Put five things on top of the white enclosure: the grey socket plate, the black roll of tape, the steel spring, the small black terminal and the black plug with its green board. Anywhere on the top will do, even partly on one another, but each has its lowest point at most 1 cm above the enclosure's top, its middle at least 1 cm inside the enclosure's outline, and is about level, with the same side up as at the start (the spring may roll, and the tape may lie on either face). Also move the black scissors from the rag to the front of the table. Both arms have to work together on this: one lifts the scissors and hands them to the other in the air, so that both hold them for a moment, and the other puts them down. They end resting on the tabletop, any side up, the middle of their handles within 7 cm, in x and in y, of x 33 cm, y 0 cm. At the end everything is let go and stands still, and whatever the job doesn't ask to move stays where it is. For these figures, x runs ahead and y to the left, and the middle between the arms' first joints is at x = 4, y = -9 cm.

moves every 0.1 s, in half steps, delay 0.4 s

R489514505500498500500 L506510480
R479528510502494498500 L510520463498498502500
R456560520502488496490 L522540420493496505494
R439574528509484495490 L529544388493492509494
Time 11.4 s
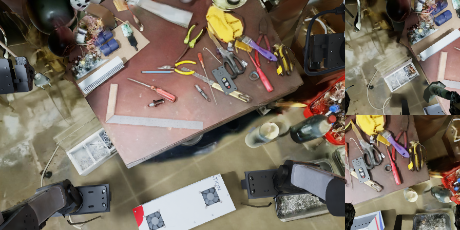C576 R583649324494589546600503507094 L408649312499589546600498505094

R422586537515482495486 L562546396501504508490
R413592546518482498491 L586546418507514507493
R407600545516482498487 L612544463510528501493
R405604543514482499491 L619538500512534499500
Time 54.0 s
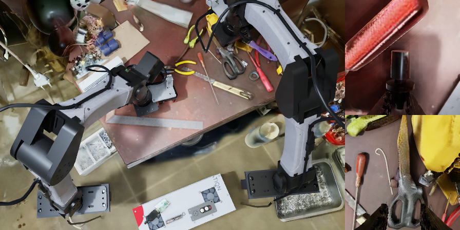C576 R538703360496599510587498550032 L479723314515599505531500405017

L502458504506498497490
L504460504506498497490
L505460507509498495490
L505458509509498495490
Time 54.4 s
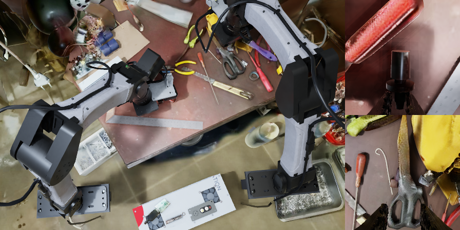C576 R538703360496599510587498550032 L479721314513599503531498405017

L505460509509498495490
L505468509507498495490
L504484504
hold
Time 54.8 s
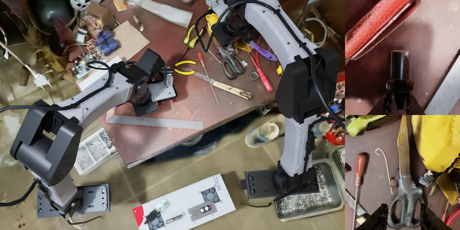C576 R538703360496599510587498550032 L478720313513599502531498405017

L498504498
L500504500
L500504500
L500504500
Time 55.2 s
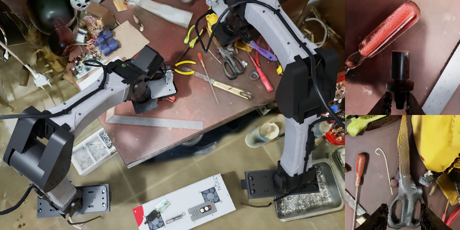C576 R538703360496599510587498550032 L479715315515599506531501405017

L500504500
L500504500
L500504500
L500504500
L502504500
L502504500
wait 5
L503484486498502502490
L505466472
L523456432500502502490
L540448397504502498490
L548456360506502499490
L540476339
L538494337500496502490
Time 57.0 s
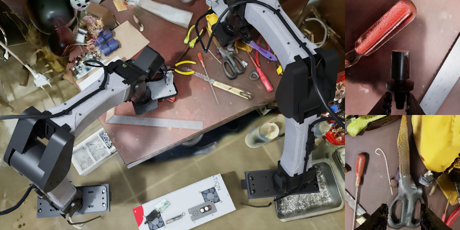C576 R538703360496599510587498550032 L480714313514599504531500405017

L539500343502494500490
L551506352505496494490
L562512357505496488490
L573538368506496482490
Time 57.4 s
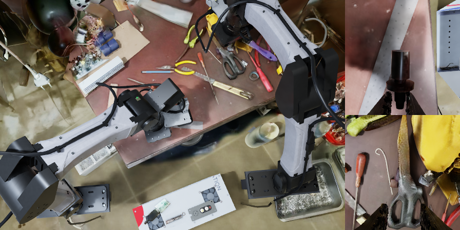C576 R538703360496599510587498550032 L490708290517598505525500403016

L580562377504496478490
L566600398504494482490
L554628417501492486490
L533632447503492492490
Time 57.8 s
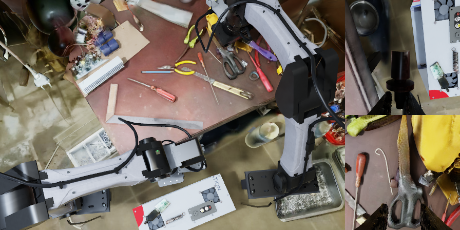C576 R538703360496599510587498550032 L500711259518598502517499401016

L525620466503492492490
L518600484505494492490
L507590493504496496490
L500578498506498499490
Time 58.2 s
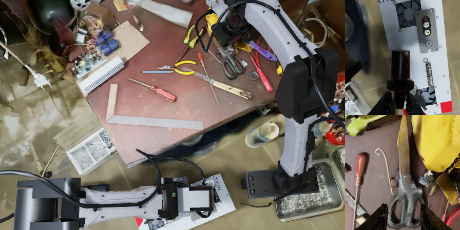C576 R538703360496599510587498550032 L505730241518598500515498401016

L494570501506498501490
L492560501
L492554503506500501490
L494548503
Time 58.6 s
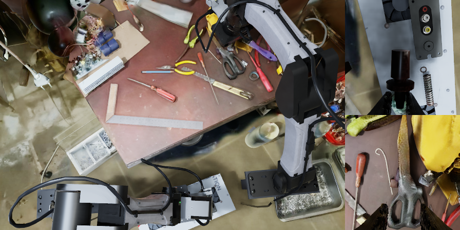C576 R538703360496599510587498550032 L505744239517599500517497401016

L493542505
L495536506
L495532506
L491530505
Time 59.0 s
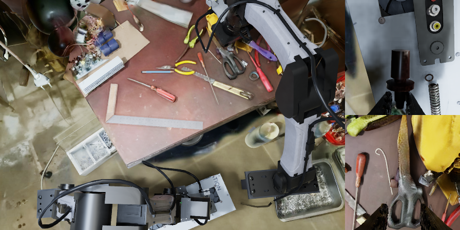C576 R538703360496599510587498550032 L505753238515599501517498402016

L489528505
L487526505
L485526505506500503490
L483520504506500503490
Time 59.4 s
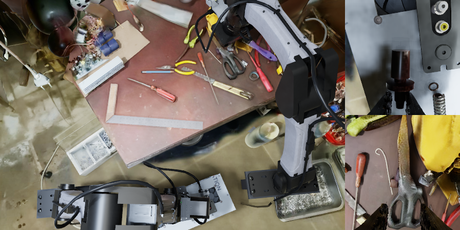C576 R538703360496599510587498550032 L505757238516599501518498402016

L485516505506500503490
L489510505506502503490
L487510505506502503490
L487510505506502503490
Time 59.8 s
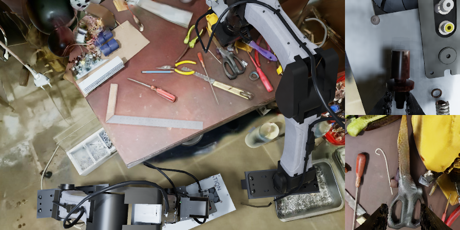C576 R538703360496599510587498550032 L505760238516599501518498402016

L487510507506502503490
L487510505
L489508505
L494504501
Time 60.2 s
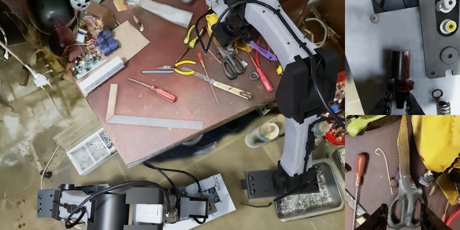C576 R538703360496599510587498550032 L505760238516599501518498402016

hold
hold
hold
hold
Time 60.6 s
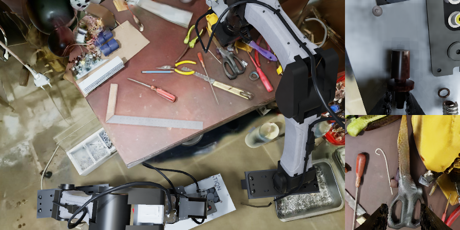C576 R538703360496599510587498550032 L503762239515599503518500402016

hold
L500500500500500500514
L500500500500500500515
L500500500500500500512
hold
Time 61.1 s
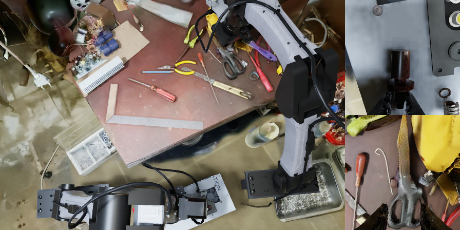C576 R538703360496599510587498550032 L503762239515599503518500402016

hold
hold
L494480501500500504500
L488460501
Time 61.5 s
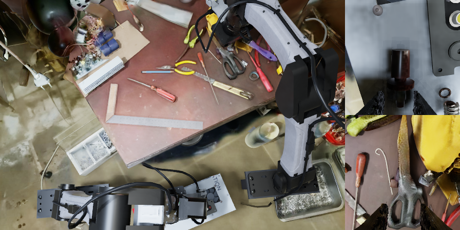C576 R538703360496599510587498550032 L503762239515599503518500402030

R495518510498496500500 L472420503501500512500
R488536521496492500500 L459382506500500518500
R485550529494490497500 L460352514500502518500
R485556527494490497500 L456344522498502520500
R488550519494492497500 L462344539496502516500
R490540515496494498500 L474342556495500512500
R493534511496496498500 L512340586500476478510
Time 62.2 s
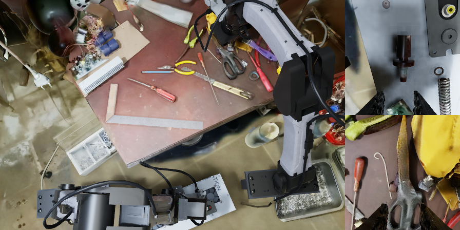C576 R538706362497599510586498551033 L501751239512599503517501401030

R495532508 L548336607505456444510
R496530504496498498500 L535346632515434427522
R496526504 L517356650522418422517
R496524504496498500500 L496378668530410423524
